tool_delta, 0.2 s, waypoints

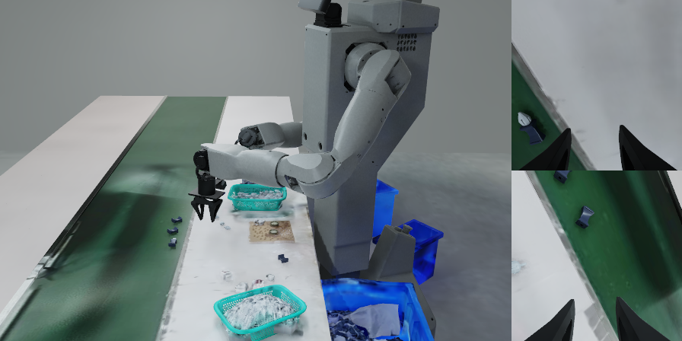R -169 760 1973, -68 69 -27, -72 -54 44, 33. L -162 797 1725, -2 100 0, 92 2 -40, 39. Camera 886, 0 34 94, 100 0 0

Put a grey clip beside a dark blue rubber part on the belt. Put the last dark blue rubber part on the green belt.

R505493503507495482501 L492552502499500485501
